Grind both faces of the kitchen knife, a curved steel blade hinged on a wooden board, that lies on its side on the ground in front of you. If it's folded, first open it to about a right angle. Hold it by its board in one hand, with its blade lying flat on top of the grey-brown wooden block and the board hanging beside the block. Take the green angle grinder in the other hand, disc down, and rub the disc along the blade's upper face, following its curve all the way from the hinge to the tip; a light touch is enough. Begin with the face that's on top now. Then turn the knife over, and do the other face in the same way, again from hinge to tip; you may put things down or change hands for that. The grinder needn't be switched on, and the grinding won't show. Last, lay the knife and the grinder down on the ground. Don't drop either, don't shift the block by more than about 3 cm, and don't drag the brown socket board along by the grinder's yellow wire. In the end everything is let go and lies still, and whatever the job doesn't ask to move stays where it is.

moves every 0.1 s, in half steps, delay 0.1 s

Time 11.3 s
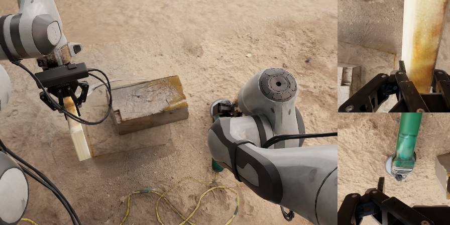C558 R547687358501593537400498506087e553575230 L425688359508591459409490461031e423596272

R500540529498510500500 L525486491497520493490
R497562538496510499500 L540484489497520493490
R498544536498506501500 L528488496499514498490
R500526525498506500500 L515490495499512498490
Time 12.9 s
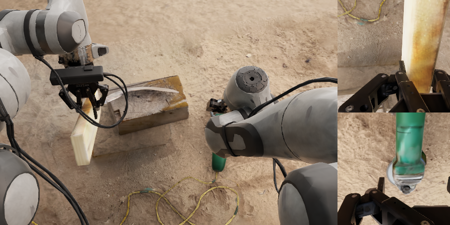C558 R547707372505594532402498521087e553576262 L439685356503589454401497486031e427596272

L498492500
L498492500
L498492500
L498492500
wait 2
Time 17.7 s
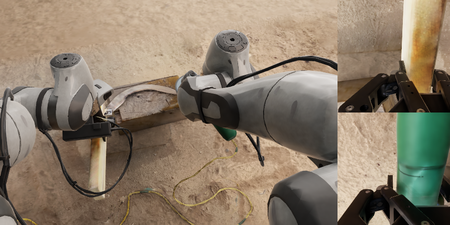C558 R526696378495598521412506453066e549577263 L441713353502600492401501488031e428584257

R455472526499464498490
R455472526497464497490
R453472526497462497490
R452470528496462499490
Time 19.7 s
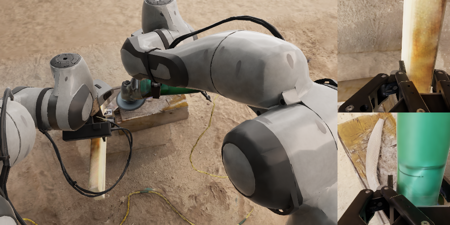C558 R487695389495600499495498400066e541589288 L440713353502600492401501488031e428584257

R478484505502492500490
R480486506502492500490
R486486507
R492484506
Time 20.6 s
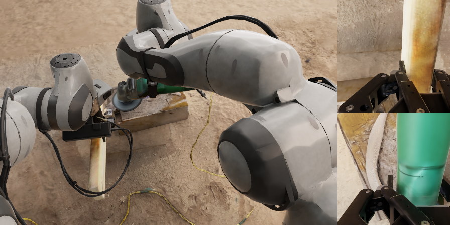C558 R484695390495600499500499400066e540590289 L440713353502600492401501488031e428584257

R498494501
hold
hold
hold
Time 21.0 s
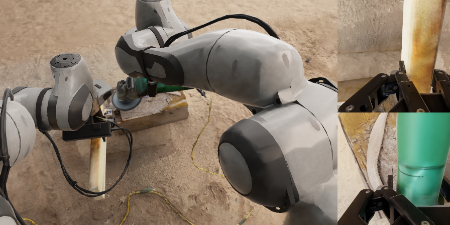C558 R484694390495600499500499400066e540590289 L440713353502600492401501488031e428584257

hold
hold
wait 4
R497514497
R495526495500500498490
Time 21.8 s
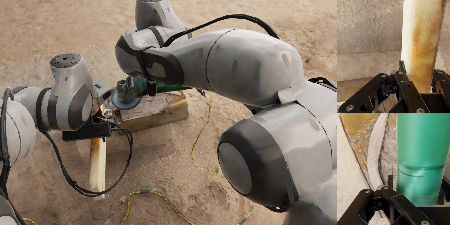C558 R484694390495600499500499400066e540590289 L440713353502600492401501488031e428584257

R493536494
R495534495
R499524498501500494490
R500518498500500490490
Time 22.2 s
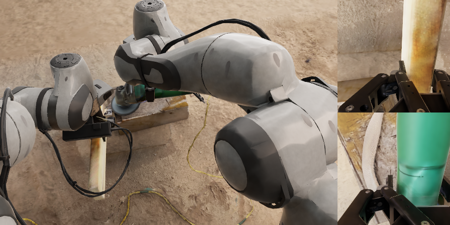C558 R482700389496600499500499400066e539591291 L440713353502600492401501488031e428584257

R500510500499500485490
R500506500499500485490
R502506500501500488490
R502506500502502492490
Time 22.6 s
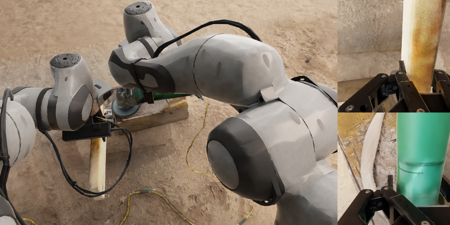C558 R483702388504600498501498400066e536593292 L440713353502600492401501488031e428584257

R510504519501502494490
R521500536500500492490
R532498548501500488490
R534496547501500488490
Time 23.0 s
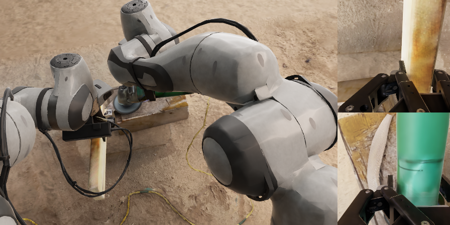C558 R485702393509600499500499400066e535595295 L440713353502600492401501488031e428584257

R530496540501500488490
R531496536498500489490
R542496532499504487490
R549496530499508487490
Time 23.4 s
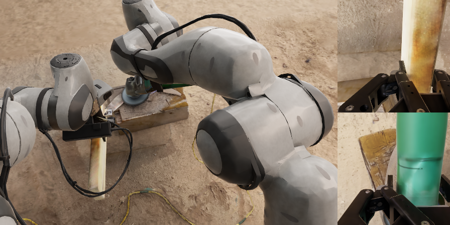C558 R491701400516599499499499400066e534599299 L441713353502600492401501488031e428584257

R552496516499512487490
R550496507499514487490
R552498498498516489490
R554498496498516489490
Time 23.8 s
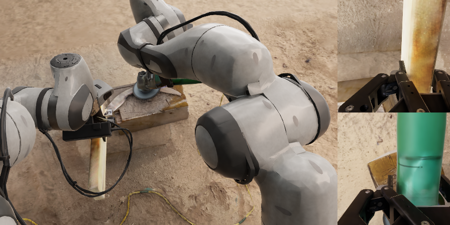C558 R502701404523597496489498401065e534602302 L441713353502600492401501488031e428584257

R555498492498516491490
R554498488498514491490
R554498480500514492490
R553500475500514492490
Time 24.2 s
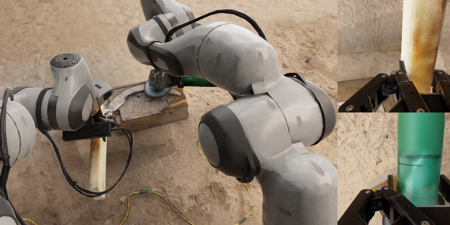C558 R512701403527596491477498403065e536601301 L441713353502600492401501488031e428584257

R552500471498514491490
R549500472497514493490
R548500470497514493490
R547498468497514493490
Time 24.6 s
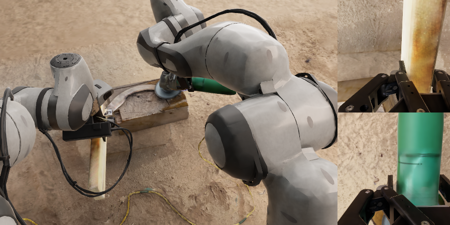C558 R520701399530595488468498405065e538598299 L441713353502600492401501488031e428584257

R545498463496514493490
R545500463496514493490
R545500463497514493490
R546500461497514493490
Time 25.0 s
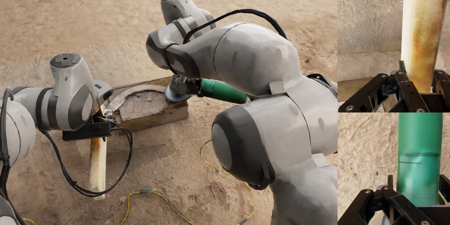C558 R530701392532593482456497410065e540595296 L441713353502600492401501488031e428584257

R540498462497512493490
R530498466497510495490
R525498473497508495490
R517498481497504497490
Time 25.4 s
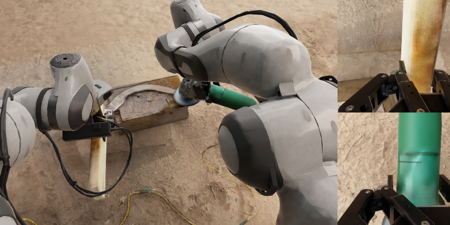C558 R536701386533592478448498414065e542592293 L441713353502600492401501488031e428584257

R516498485497504497490
R516498483499504498490
R519498482499504496490
R517498481499504496490
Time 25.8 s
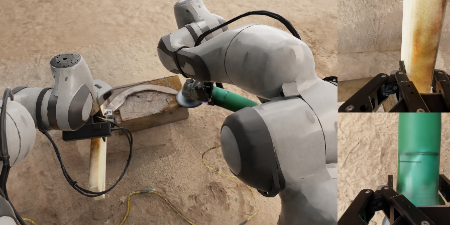C558 R538701384533591476446497416065e542592292 L441713353502600492401501488031e428584257

R516498485
R516498485497504497490
R516498485
R511498490
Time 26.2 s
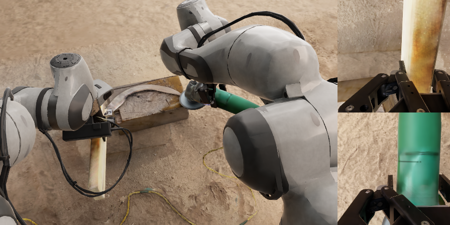C558 R541701381533591474443497418065e543590291 L440713353502600492401501488031e428584257

R505498495
R505498495
R505498495
R505498497
hold
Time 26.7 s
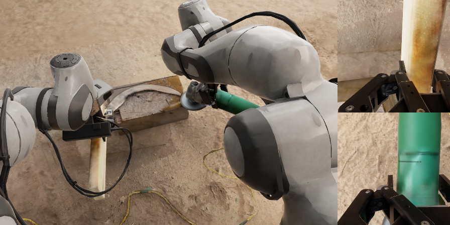C558 R541700380533590473443497418065e543590291 L440713353502600492401501488031e428584257

hold
hold
hold
R491486484502510499490
R483472465504518499490
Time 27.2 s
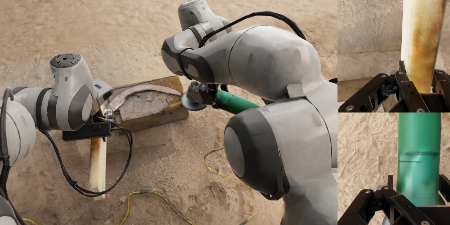C558 R542700380534590473442497419065e543590290 L440713353502600492401501488031e428584257

R469464446506528501490
R463470438508534502490
R462490442508534500490
R461502448508534500490
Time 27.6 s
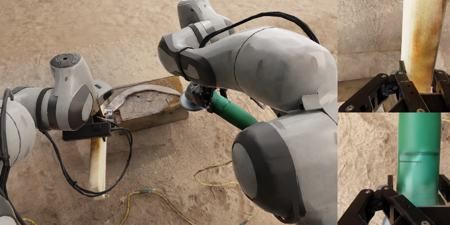C558 R537694371529591471428501431065e544585283 L440713353502600492401501488031e428584257

R457506453508536500490
R457502455508538502490
R458500459508536500490
R455502465510536502490
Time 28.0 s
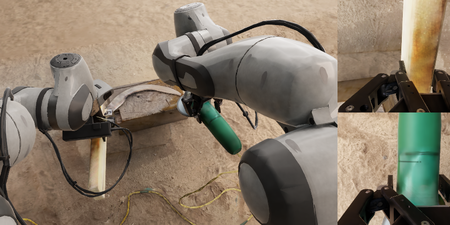C558 R529694361522593469413505452065e544582276 L440713353502600492401501488031e428584257

R451502472510536500490 L494486499498500491490
R450502478508536502490 L489470495493500484490
R448500484508536500490 L482446496487500475490
R447502490508538502490 L483434494486500470490
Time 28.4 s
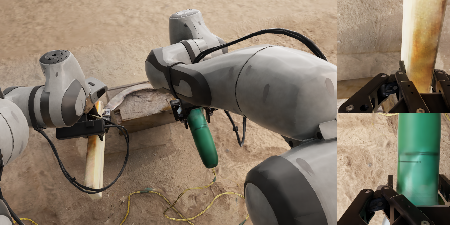C558 R520694354514594470403507476065e545579271 L439711352507599490401506488031e427584256

R448502494510538500490 L487436495488500464490
R446500494508538502490 L483442494490498463490
R446500494508536502490 L487452493496498462490
R444500493508536502490 L493458496501496461490
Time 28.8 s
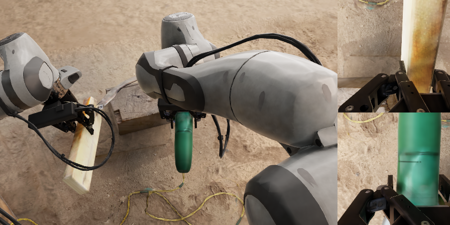C558 R508694352506596473401508507065e544579268 L434698350533593481406530485031e422584255

R446500494510538500490 L496470493507494463490
R446500494510538500490 L496474491508492465490
R446500494508538502490 L498478491512490466490
R448500496508538502490 L500480490512490464490
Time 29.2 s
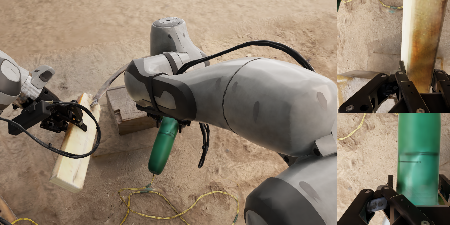C558 R498694351501598478405508530065e543578266 L432693349553584486416551482031e418584253

R447504498510538500490 L498482491514490464490
R446504496510536500490 L498482491514490466490
R450518493508536502490 L498480491514490466490
R456530496508538502490 L500478492514490464490
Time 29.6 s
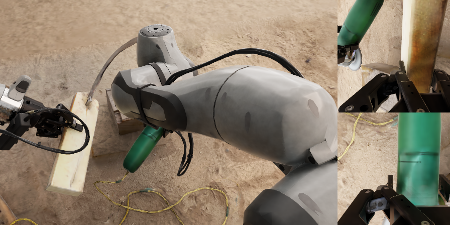C558 R487695349496599485418505557065e542578265 L431689347574567498434573483031e415583250

R471554501508534500490 L497480493512490468490
R477570503508528500490 L497484495511492472490
R485564505508522502490 L500486498509494478490
R490562506506520501490 L499486498509492478490
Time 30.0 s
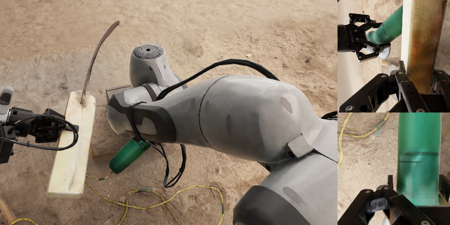C558 R481706348493599491432502574065e539579268 L430687345586550508451586485031e411584250

R495560505506518501490 L497486497510492476490
R495568505504516501490 L499484496510492476490
R497566505504514501490 L497484497510494476490
R499552506504512501490 L499482498510494476490
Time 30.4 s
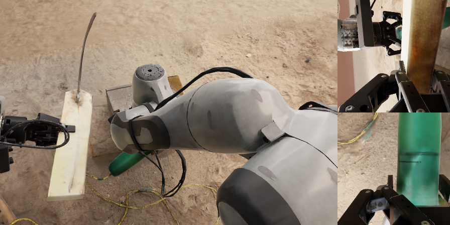C558 R480720348492600494441500581065e536582274 L429685344592536515466593489031e408585251

R499538506504510501490 L497484497507494477490
R499524504504506501490 L497492497506494485490
R500522502 L499488498508494485490
R499520506 L500484498508494483490
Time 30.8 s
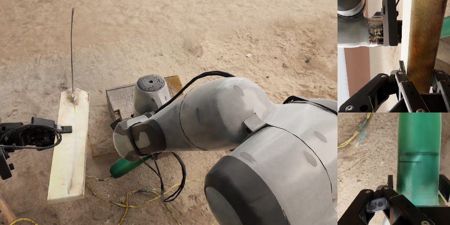C558 R480727349492600495445500583065e533585278 L428683344595524519477597491031e405587251

R500522502 L497486497506494481490
R499518504 L497490497506496485490
R499510504 L500490500505498489490
R499510504 L498486500506496485490
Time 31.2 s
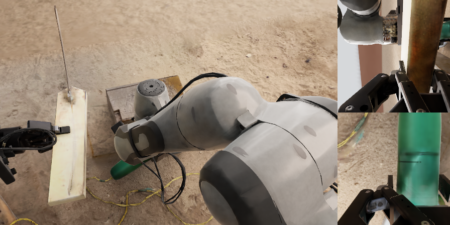C558 R480731349492600496445499583065e532586280 L428682343596513523488599495031e401588252

R499514504 L495484497509494478490
R499518504 L493484494510492474490
R499512504 L497492497506494485490
R499504504 L501490502503498495490
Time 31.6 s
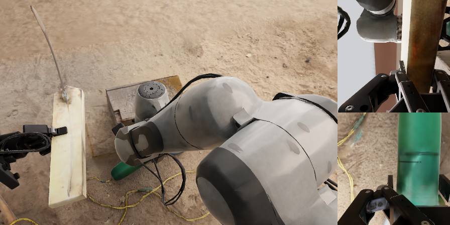C558 R480733349492600496445499583065e531587282 L427680342596499527501600499031e398591254

R499498504 L503490503
R499498504 L501492502
L500494500
L500494500
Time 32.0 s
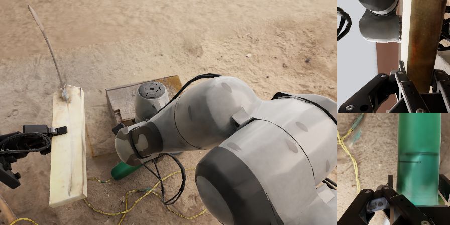C558 R480734349492600496445499583065e531588282 L427680342596499527501600500031e398591254

L500496500
hold
hold
hold
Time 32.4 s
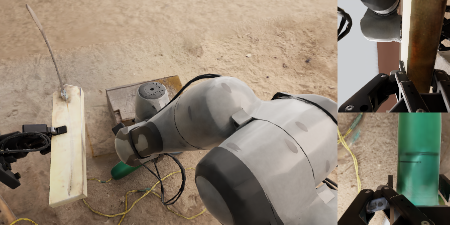C558 R480734349492600496445499584065e531588282 L427679342596498527502600500031e398591254

hold
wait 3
R500500500500502500523
R500498500500502500523
R500498500500500500523
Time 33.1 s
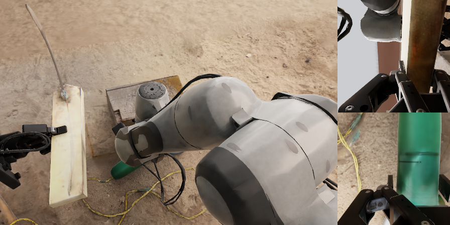C558 R480733350491600497446498584068e531587282 L427679342596498527502600501031e398591254

R503506495498500500517
R503490495498500500508
R500456500
R498410500501498502500
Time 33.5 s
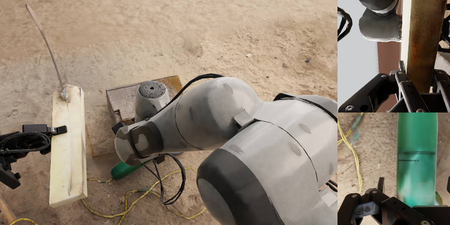C558 R480731350491600497446498584087e532586280 L427679342596498527502600501031e398591254

R499394496501498504500
R491414496507490516500
R482438500511484525500
R477466501513484532500
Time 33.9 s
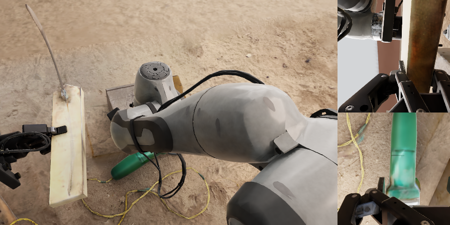C558 R478711350484599501442490581087e538579268 L427679342596498527502600501031e398591254

R475476500514484530500
R473480500514482530500
R473480502514482530500
R475478502513482532495
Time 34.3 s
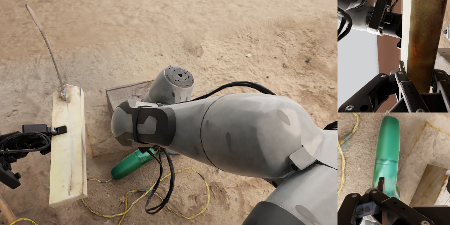C558 R472705351462592507437469571087e540578263 L427679342596498527502600501031e398591254

R475478502515484532495
R475478500513484532495
R473478500514482530500
R474474504514482530500
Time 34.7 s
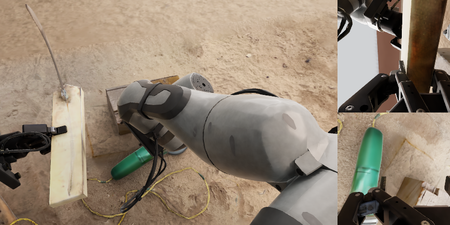C558 R467701351442581510438448558082e541577262 L427679342596498527502600501031e398591254

R474476506515482532500
R474478504515482532500
R474478504513484532500
R472478504514484530500
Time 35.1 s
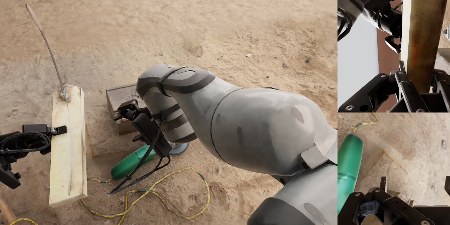C558 R462696352426567510443431545082e542577263 L427679342596498527502600501031e398591254

R474478504514482530500
R476480505514482530495
R476478507513482532495
R474478506516484530494
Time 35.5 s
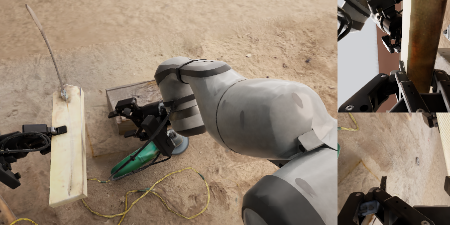C558 R456690353411546504457415529079e542579268 L427679342596498527502600501031e398591254

R474478504514482530500
R474478504514482530500
R476478505513482532500
R476480505514484530500
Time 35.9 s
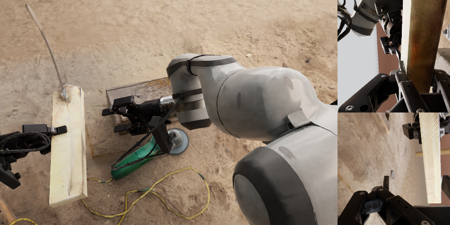C558 R451685353404528497472405516075e542582275 L427679342596498527502600501031e398591254

R477478503514482530500
R476476505514482530500
R478478505514482530500
R487490503508488518500
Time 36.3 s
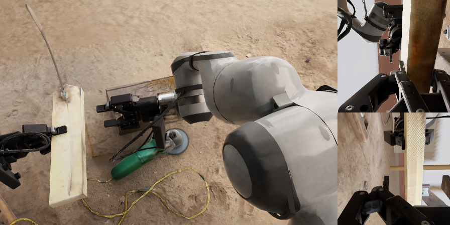C558 R446680354401505486495400502075e541587286 L427679342596498527502600501031e398591254

R496498501501496504500
hold
R501498496
hold
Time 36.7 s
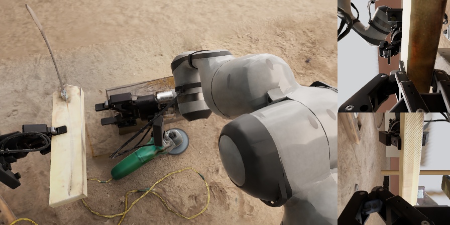C558 R445679354401501483499400500075e541590290 L427679342596498527502600501031e398591254

hold
hold
hold
hold
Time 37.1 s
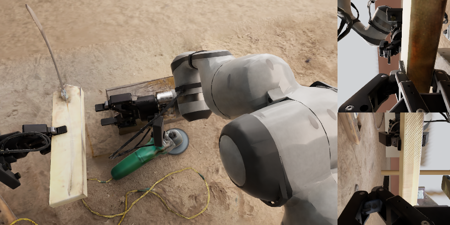C558 R445679354401501483499400500075e541590290 L427679342596498527502600501031e398591254

R475500494
R450502493
R458502494
R466502498
R473498500
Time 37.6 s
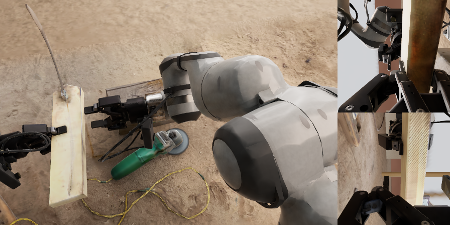C558 R437679352402501482499400500075e539591290 L427679342596498527502600501031e398591254

R462500495
R464504496
R485500501
R491500502
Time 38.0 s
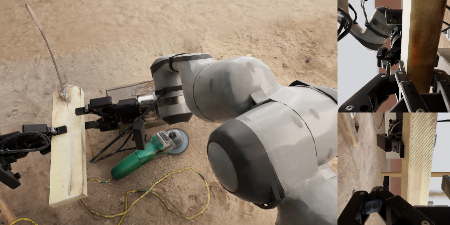C558 R431679352402501482499400500075e537592291 L427679342596498527502600501031e398591254

R488500499
R482500498
R482502500500500498500
R484502500
